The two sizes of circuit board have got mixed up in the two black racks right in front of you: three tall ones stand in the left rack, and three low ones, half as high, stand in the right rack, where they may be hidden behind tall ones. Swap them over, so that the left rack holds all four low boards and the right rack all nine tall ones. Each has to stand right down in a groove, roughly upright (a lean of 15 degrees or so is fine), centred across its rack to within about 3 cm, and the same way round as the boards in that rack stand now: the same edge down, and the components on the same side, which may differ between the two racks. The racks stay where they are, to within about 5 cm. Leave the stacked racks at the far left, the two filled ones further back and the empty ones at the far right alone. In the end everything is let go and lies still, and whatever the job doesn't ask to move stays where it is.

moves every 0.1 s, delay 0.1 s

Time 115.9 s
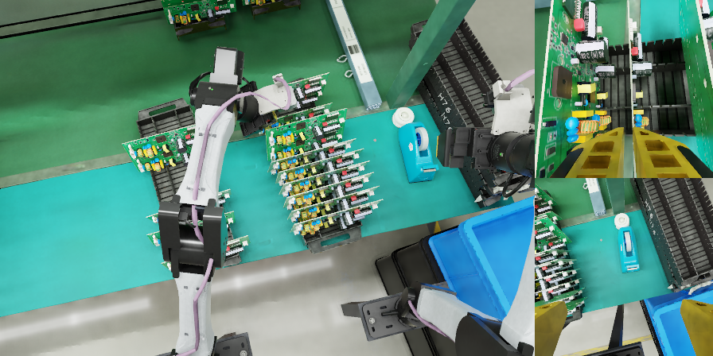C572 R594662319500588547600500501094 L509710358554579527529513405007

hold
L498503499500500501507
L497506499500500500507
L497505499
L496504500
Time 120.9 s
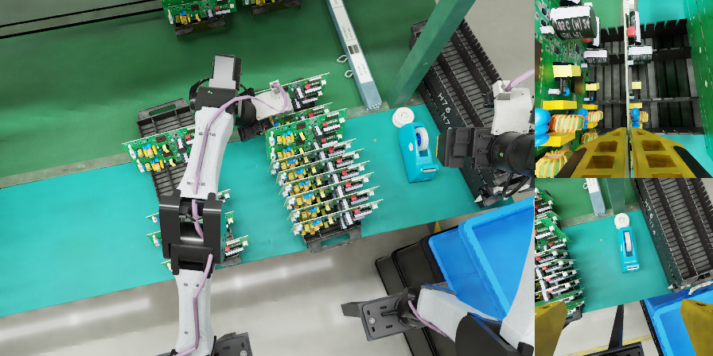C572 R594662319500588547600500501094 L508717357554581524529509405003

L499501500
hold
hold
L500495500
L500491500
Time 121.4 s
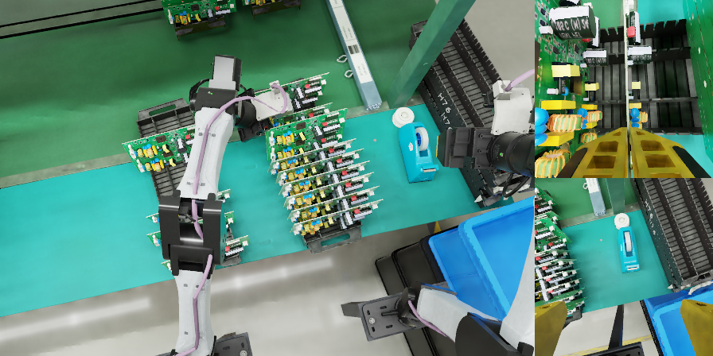C572 R594662319500588547600500501094 L508717357554580524529509405002

L498485499
L497479498
L492473496501500502499
L487468495503500502499
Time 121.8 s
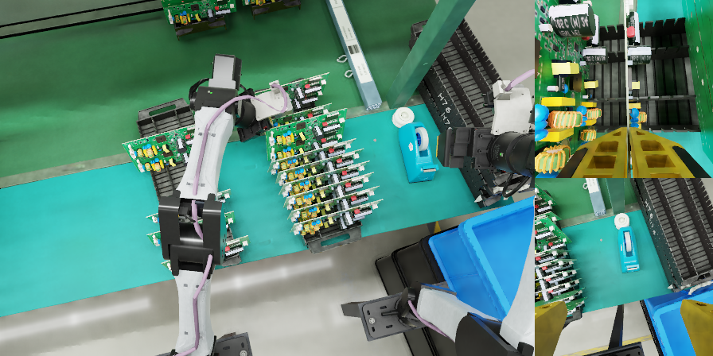C572 R594662319500588547600500501094 L507717356553582523529508405002

L480466491504499504499
L473464487505498505499
L469464482505496506499
L467468479504495506499
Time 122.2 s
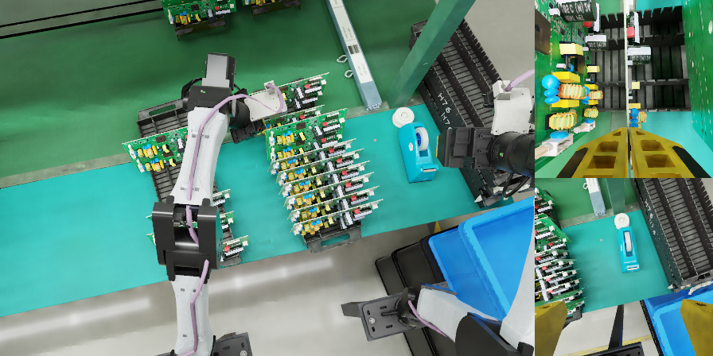C572 R594662319500588547600500501094 L502713353548584524530510405002

L467473478501491505499
L468477478500488503499
L466480478497484500499
L465480478496480497499
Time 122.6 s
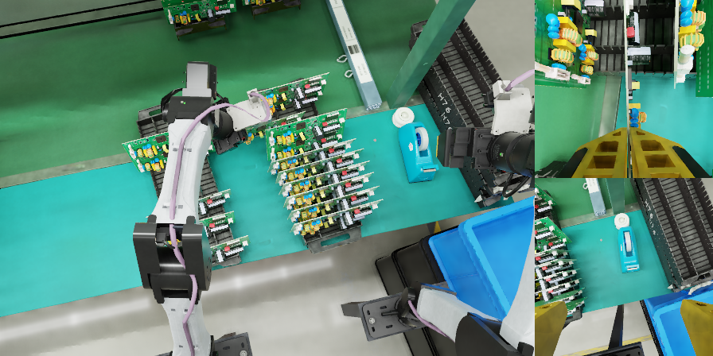C572 R594662319500588547600500501094 L493709346541587526536511407002

L461479477496482495499
L459480473496484494499
L456481470497490493499
L456483466497495492499
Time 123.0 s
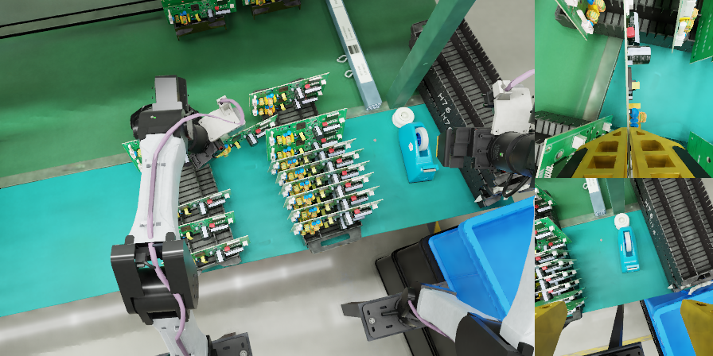C572 R594662319500588547600500501094 L477707337536589527555504416002

L459484465499503490499
L462485465501508488499
L467486466503513487499
L471486467505516487499
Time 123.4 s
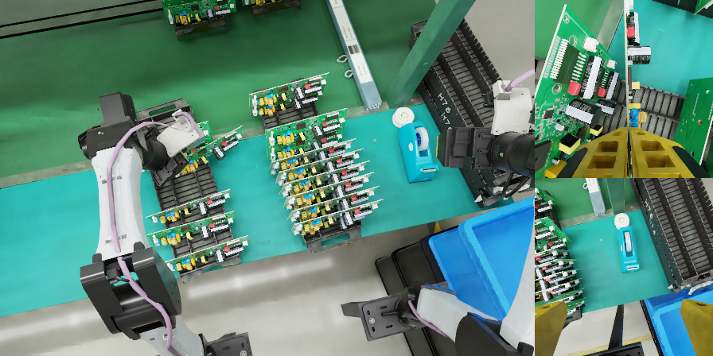C572 R594662319500588547600500501094 L459707328538589525558498419002

L478488471506517487499
L482490476507517487499
L487493482508516487499
L490495485507515487499
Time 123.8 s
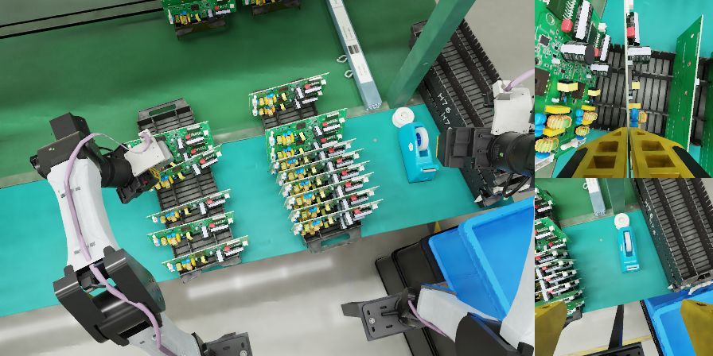C572 R594662319500588547600500501094 L446706319546586523548498412002

L493495488507513488499
L495494490507511489499
L499497492506509489499
L502500493505507489499
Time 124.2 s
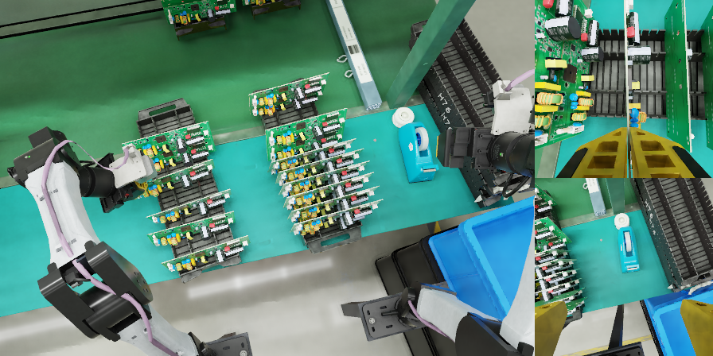C572 R594662319500588547600500501094 L440709315552583521537500407002

L505502497504504490499
L508504499503502490499
L510505499502500491499
L509507500501499491499
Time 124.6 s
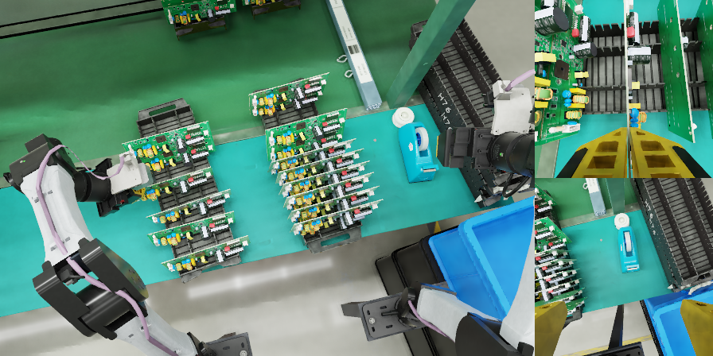C572 R594662319500588547600500501094 L439712313554581520532502405002

L507503502501499492499
L506498503502499492499
L507496503501499492499
L507495502501499491499
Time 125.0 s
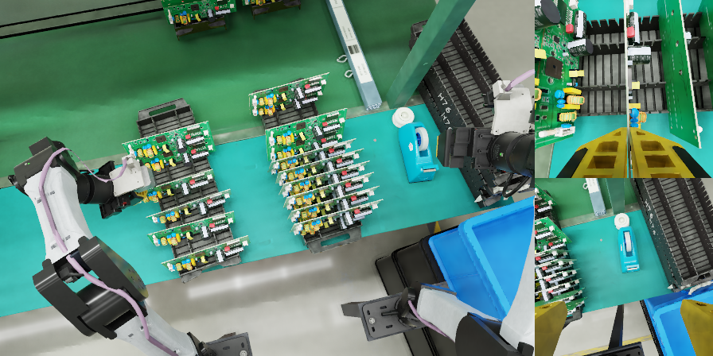C572 R594662319500588547600500501094 L439714313554581520531503405002

L508495501501499491499
L508495501501499491499
L507494501501499492499
L505493500500499494499
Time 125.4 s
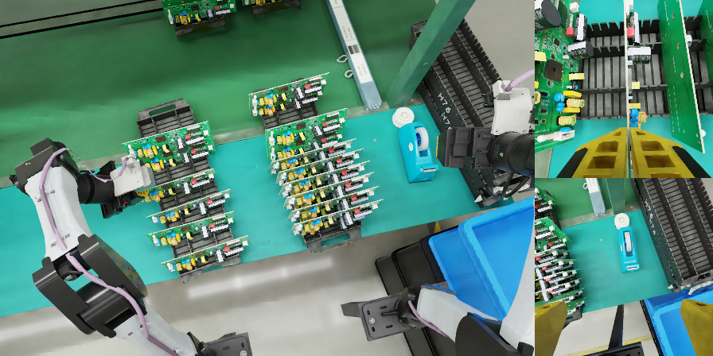C572 R594662319500588547600500501094 L440715314556580521531502405002

L503494500500499496499
L502495500
L501498499
hold
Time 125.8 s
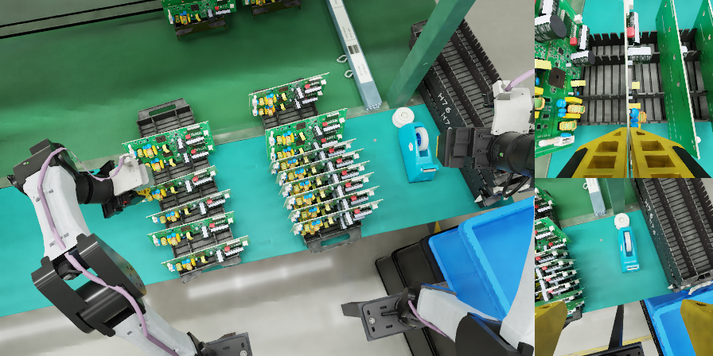C572 R594662319500588547600500501094 L441713314560577521532501405002

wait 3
L499502501
L498504502
L498505502
L498507501499500500499
L498509501
L498510501499500500499
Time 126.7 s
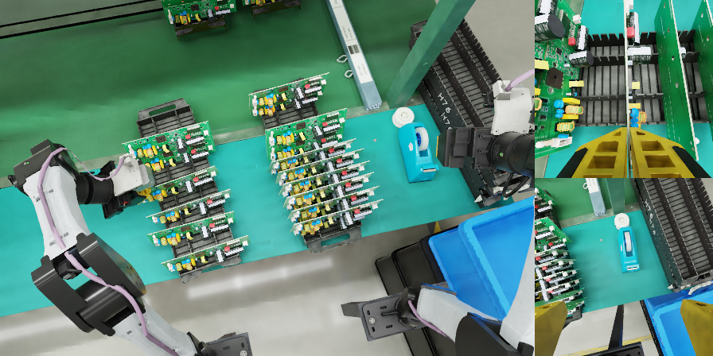C572 R594662319500588547600500501094 L441714313561576521532500405002

L498510501499500500499
L499510501498500500499
L499510501
L499510501498500500499
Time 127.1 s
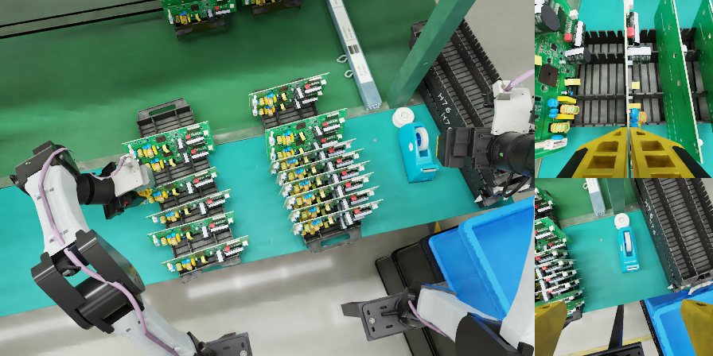C572 R594662319500588547600500501094 L441715313562576520532498405002

L499511501
L499513501498500499499
L500500500500500500499
hold
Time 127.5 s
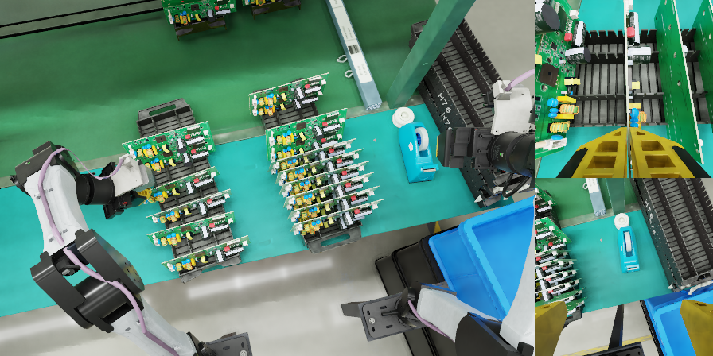C572 R594662319500588547600500501094 L441715313563575520533497406002

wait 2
L501504502501501500499
L503508505502501499499
L503509506502501499499
L505511507503501498499
L505513508502501498499
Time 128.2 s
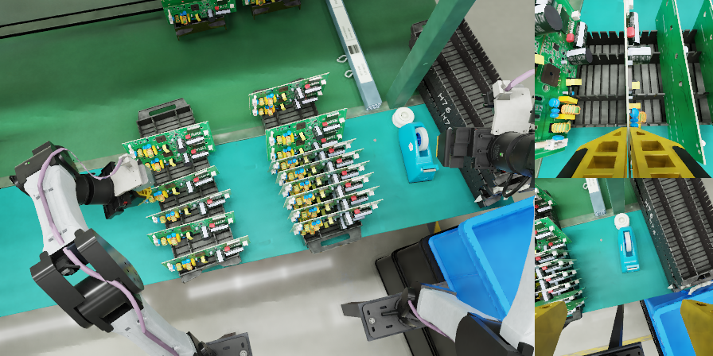C572 R594662319500588547600500501094 L441716314563575520533498406002

L506512508
L507512510
L508511511
L510512509502501503499
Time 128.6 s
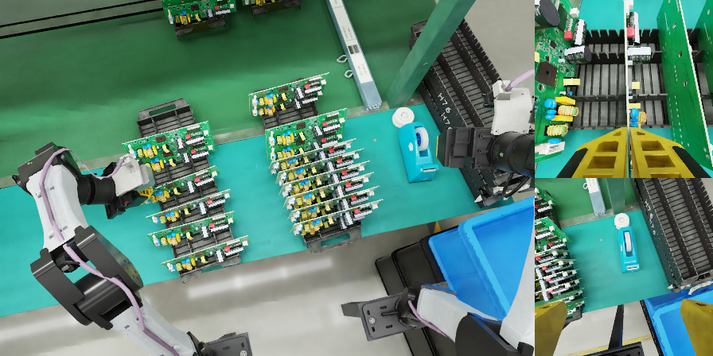C572 R594662319500588547600500501094 L441717314564574520533497406002

L513513508501501505499
L513513508501501505499
L513511507500501507499
L511514504499501508499
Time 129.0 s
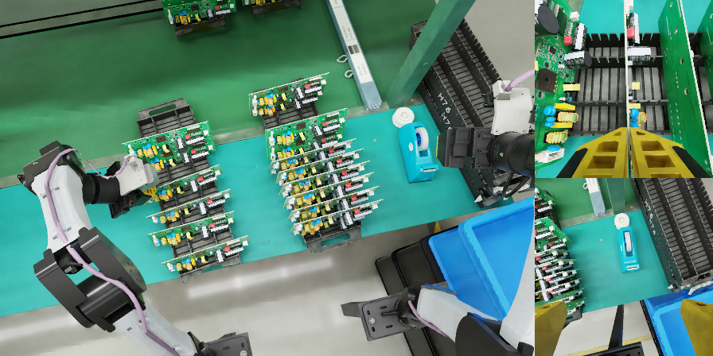C572 R594662319500588547600500501094 L444717315563575521534497406002

L508514503499501509499
L507513502498501509499
L504512501496501511499
L502512501496502512499
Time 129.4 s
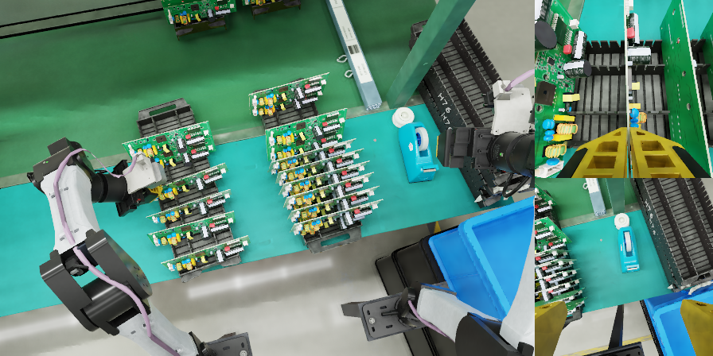C572 R594662319500588547600500501094 L447717316562576522535499406002

L500512500496502513499
L499513499496502513499
L497513499496502512499
L496514499496502511499
